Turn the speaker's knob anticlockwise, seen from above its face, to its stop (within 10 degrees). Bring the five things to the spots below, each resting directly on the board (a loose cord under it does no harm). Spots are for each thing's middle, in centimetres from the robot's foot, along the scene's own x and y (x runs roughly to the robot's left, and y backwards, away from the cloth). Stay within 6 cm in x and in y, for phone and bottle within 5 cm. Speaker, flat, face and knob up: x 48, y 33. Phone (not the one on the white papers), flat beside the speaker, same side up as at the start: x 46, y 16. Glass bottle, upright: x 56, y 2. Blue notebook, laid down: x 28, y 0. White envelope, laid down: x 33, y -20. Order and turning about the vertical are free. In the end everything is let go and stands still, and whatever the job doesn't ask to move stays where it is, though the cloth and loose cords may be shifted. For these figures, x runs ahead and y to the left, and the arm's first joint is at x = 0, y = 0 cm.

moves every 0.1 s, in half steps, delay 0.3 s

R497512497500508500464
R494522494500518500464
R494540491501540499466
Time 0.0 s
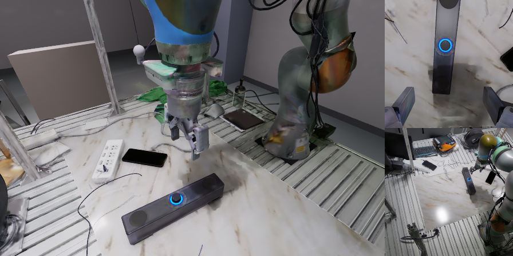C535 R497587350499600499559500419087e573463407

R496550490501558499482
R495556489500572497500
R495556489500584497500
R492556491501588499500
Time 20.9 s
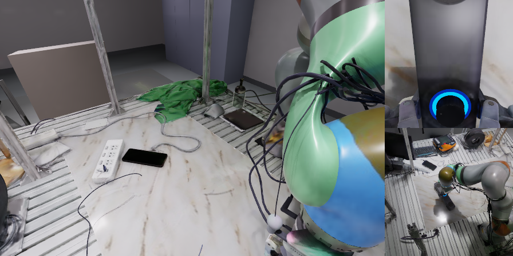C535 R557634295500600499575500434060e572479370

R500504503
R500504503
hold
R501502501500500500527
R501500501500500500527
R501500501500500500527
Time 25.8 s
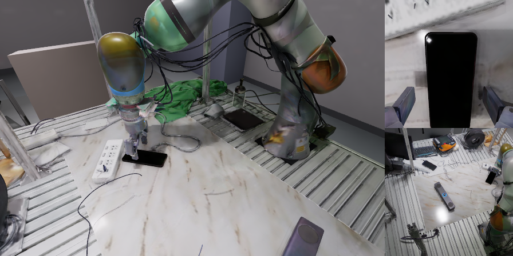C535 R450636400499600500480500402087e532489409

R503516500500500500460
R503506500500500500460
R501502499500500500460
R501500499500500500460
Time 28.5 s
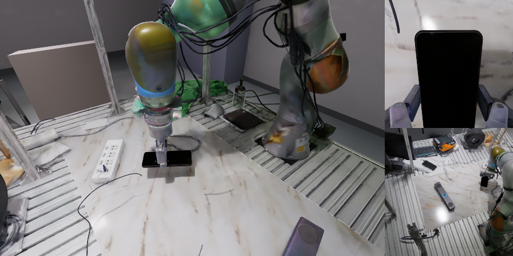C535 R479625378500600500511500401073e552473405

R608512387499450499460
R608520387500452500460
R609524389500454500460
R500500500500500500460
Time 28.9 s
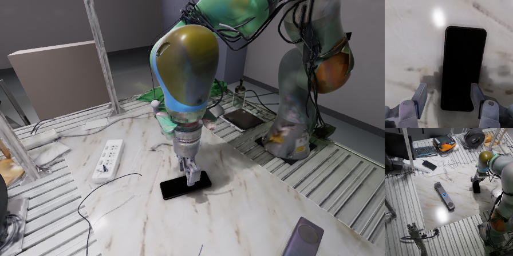C535 R500625357499600500544500410056e562469401

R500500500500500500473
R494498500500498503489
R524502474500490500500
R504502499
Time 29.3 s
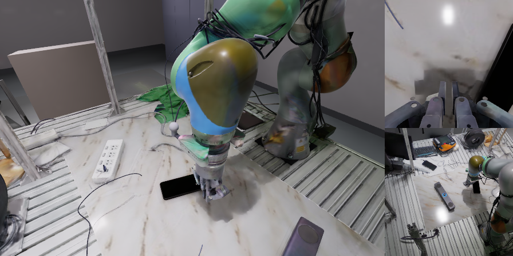C535 R511627345499600500559500419007e564469397

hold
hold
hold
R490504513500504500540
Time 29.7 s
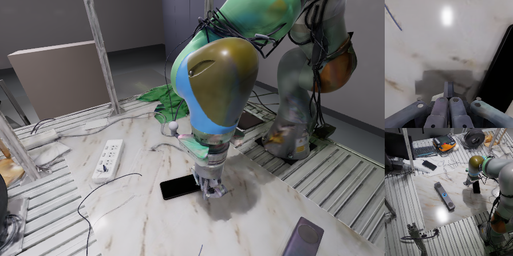C535 R512627343499600500561501421000e564469397

R481506527499508499540
R462512553499522499540
R451520573501534499540
R445526584501540499540
R445528581500538497540
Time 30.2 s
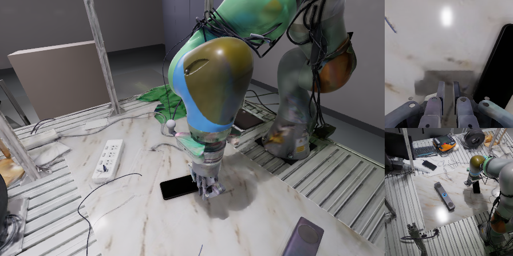C535 R509627346499600499558500419020e563469398

R458522566500526497535
R468518548500514500522
R484508521500504500509
R496504510
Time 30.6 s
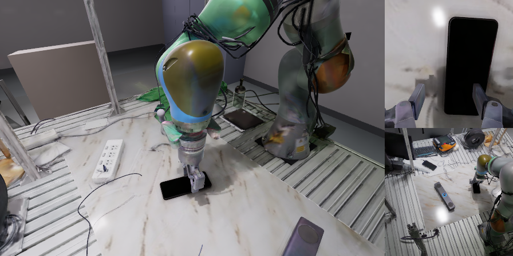C535 R499632361500600500537500407072e559471400

hold
hold
hold
hold
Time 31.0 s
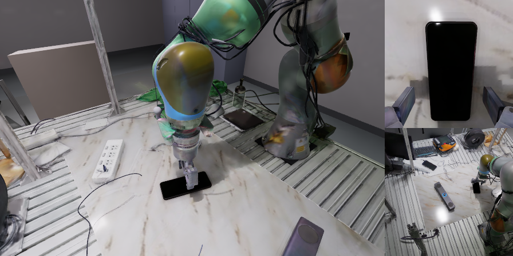C535 R496633365500600500534500406087e557472401

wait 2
R501514499
R500528500
R503540503
R504546504
R504538504
R504528507
R503514506500502500460
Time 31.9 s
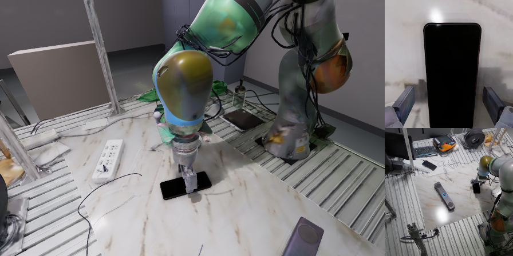C535 R496638365499600499534500406087e554474399

R503506506500502500460
R501502504500502500460
R500498503500500500460
R500498503500500500460
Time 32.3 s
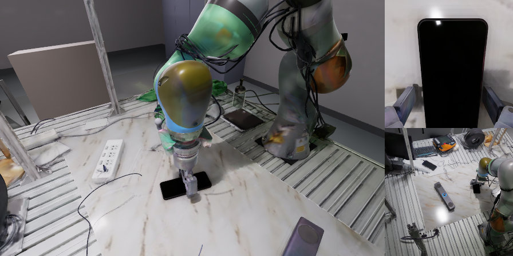C535 R496643365500600499533499406079e551476398

R501498501500500500460
hold
hold
R500490500
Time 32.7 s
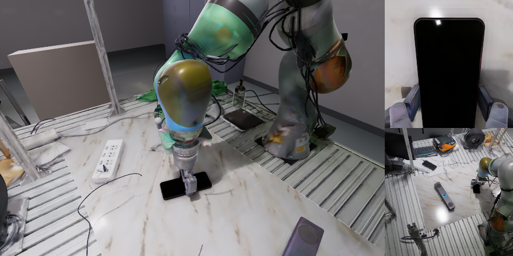C535 R496642365500600499533499406073e552475399

R500482500
R499468499
R499458499
R494458497
R494466497
R494480497
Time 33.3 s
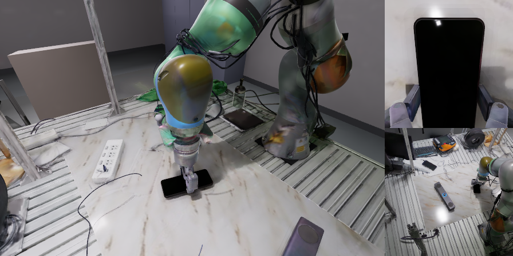C535 R497639366500600500533500406073e554474399

R496492499
R497498500
hold
hold
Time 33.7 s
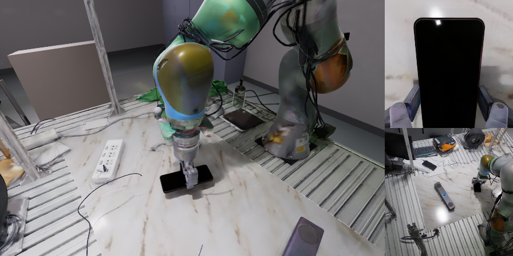C535 R497634366500600499533499406073e557471401

hold
R509494489
R519492476500498500490
R542484454500488500490
R557478441500482500490
R575470422500470500490
R583468411500462500490
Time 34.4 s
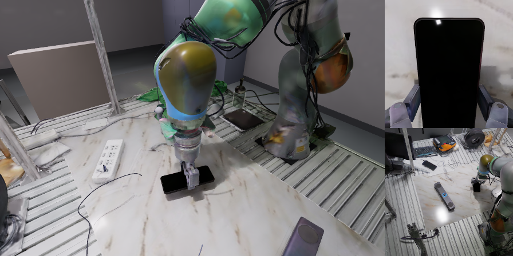C535 R499632363500600499534499406073e559471401

R593486401500456500490
R596504398500454500490
R596524404500460500490
R591534409501466499490
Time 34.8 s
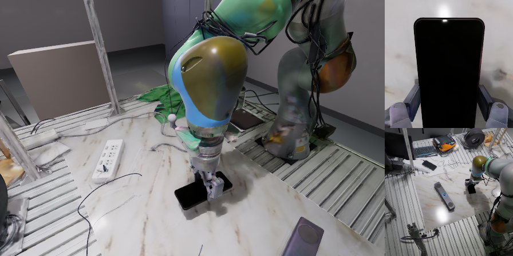C535 R513627348500600499553499415073e565468398

R573544432501476499490
R555548447500484500490
R532550475503492500490
R516548490
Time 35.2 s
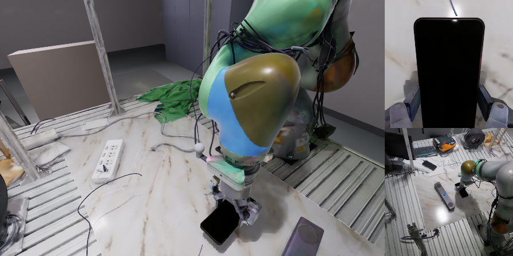C535 R530631329500600499572499431073e567470391

R504536499
R500526503
R501514501
R500508503
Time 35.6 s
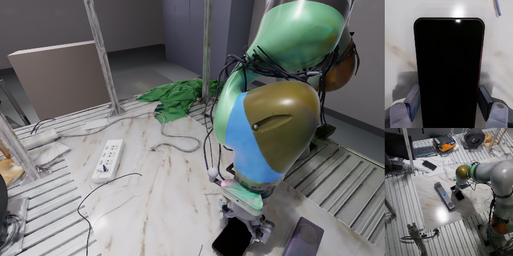C535 R535640324500600499576500435073e565474383

hold
hold
R499502501500500500515
R499500501500500500515
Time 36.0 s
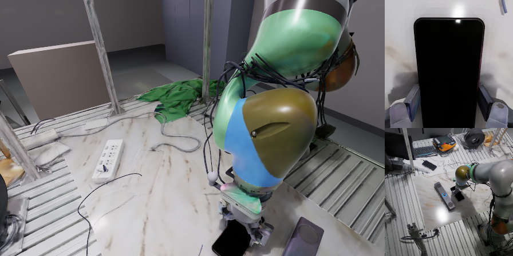C535 R535642324500600500576500434073e564475382

R501500501500500500515
R501500501500500500510
hold
hold
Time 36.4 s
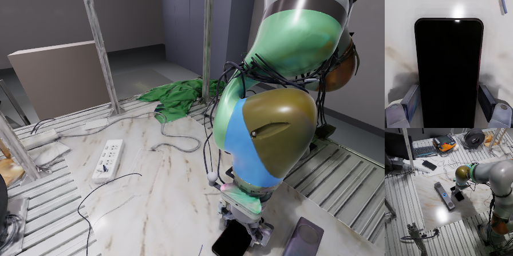C535 R535642324500600499576500435082e564475382

hold
R497484506500500500472
R496468510500500500472
R481448535499502501474
R472438560499502501490
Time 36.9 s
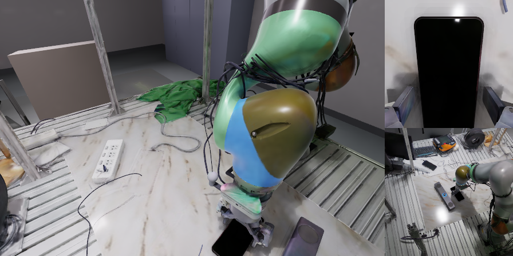C535 R535642324500600500576500435087e564475383

R456432595
R449430611
R444430624
R446430625497506503500
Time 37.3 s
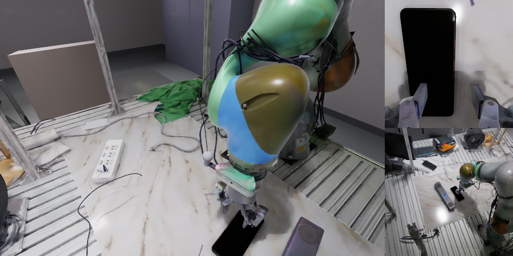C535 R532632334500600500576500435060e568469392

R447432629497506503500
R451434634497506503500
R454436634497508503500
R458436635497508503500
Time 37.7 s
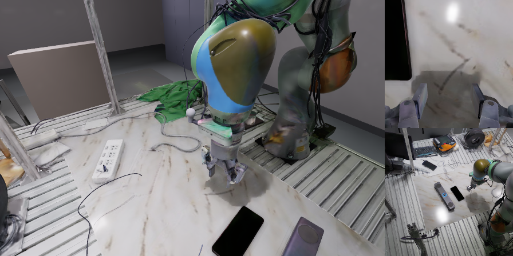C535 R522620357500600499576500435060e576462408

R465436637497506503500
R471438640497506503500
R479442643499508504500
R485446643499508504500
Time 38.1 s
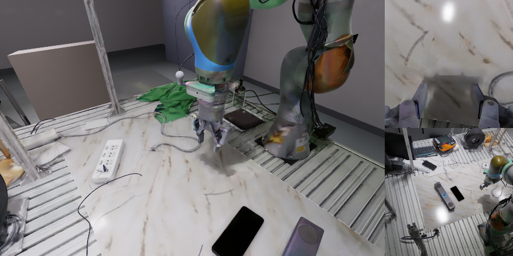C535 R514608384499600498576499435060e588458419

R499450643497508503500
R506452644497508503500
R518458645497508503500
R526462645497508503500
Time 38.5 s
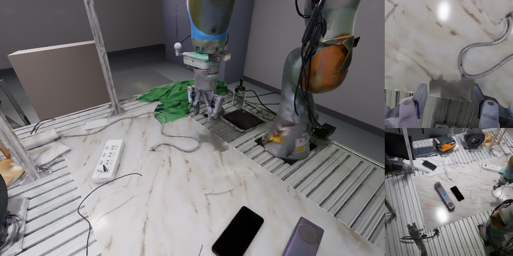C535 R511597411498600497575500434060e599457424

R539470643499508501500
R546476642500508503500
R560486640499506504500
R569492637497506503500
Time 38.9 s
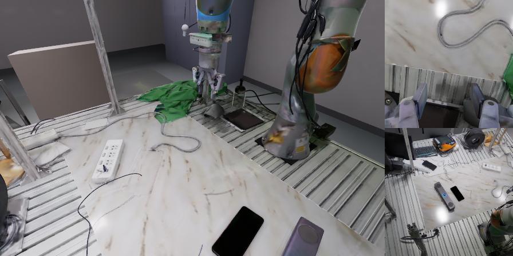C535 R516590439497600495574499433060e607457425

R581500630497508500500
R583506626499508501500
R590514622499508501500
R593520619499508501500
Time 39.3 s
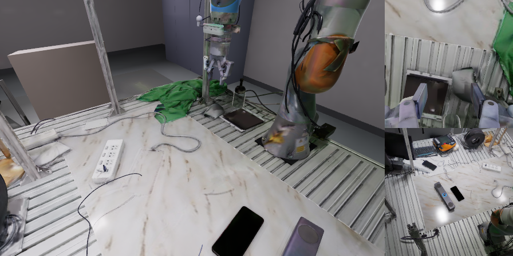C535 R528588466495600494573500432060e610457424

R597526615497508500500
R601528613499508499500
R596530602500508497500
R588532588500506500500
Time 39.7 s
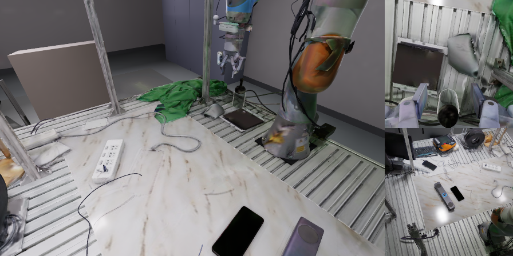C535 R545590490494600494573500432060e606457424

R564526560
R549518542500506497500
R519508520
R506502509
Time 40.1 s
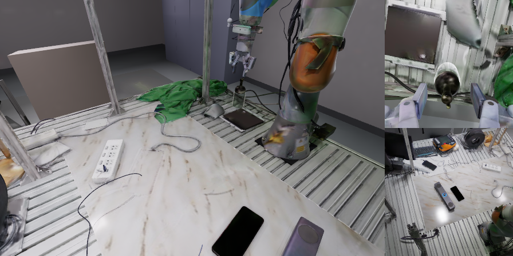C535 R562596508493600494572501431060e595457430

hold
hold
hold
hold
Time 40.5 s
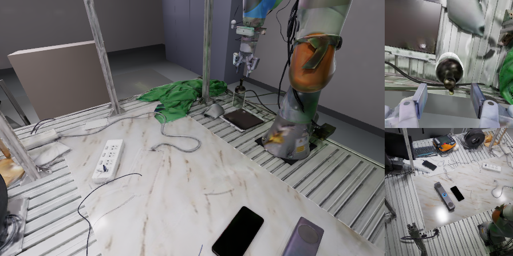C535 R566597512494600494571500429060e591458433

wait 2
R500516500
R500532500
R501544496
R503548494
R503540494
R503530494
R501516496497500500460
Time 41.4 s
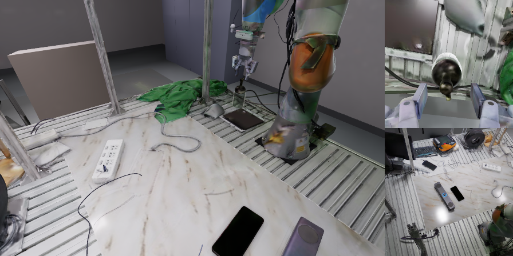C535 R566603513493600494571501429060e588458435

R501506496497500500460
R501502499500500500460
R500500500500498500460
R500500497500498500473
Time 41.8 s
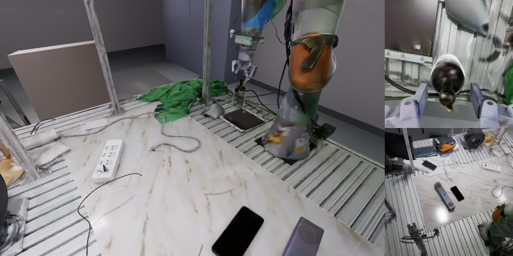C535 R566608512494600493570500429050e585459438

R499500499500500500480
R500500500500500500480
R500486500500498500480
R500474500
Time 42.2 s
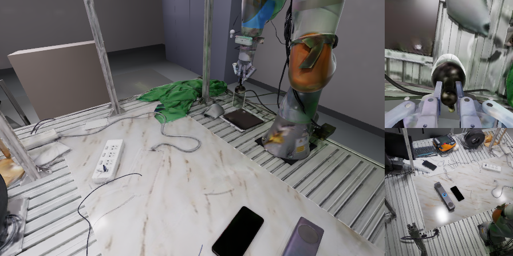C535 R566608512494600493570499429020e585459438

R497460503
R496456504
R497470506
R497488506
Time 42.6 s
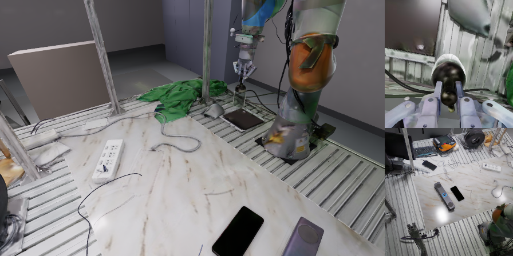C535 R566605511494600492571499429020e586459437

hold
hold
hold
R489494489
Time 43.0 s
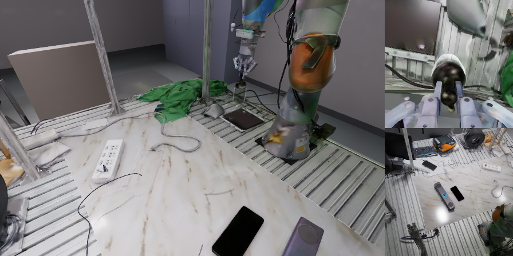C535 R566601512494600493571499430020e589458434

R478488477
R451478450
R433472431
R414462411
R405458400
R401456392501494501490
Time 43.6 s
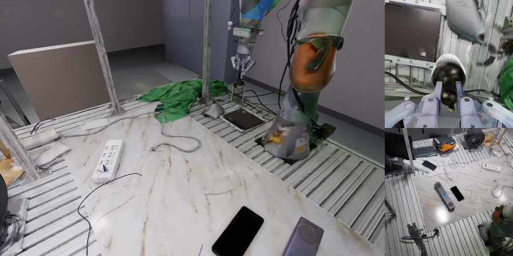C535 R561598506494600493569499428020e594457430

R406456388501494501490
R410460381500494503490
R417464377500494503490
R428472372501494501490
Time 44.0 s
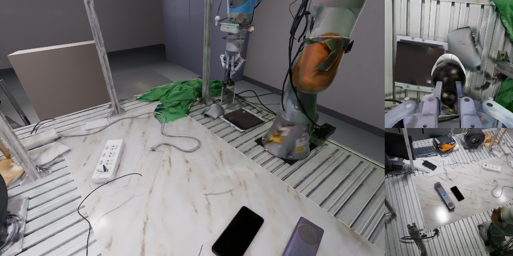C535 R543590487495600493569499427020e606457424

R433478367501494501490
R443486361500494500490
R450492359500494500490
R456500356500494500490
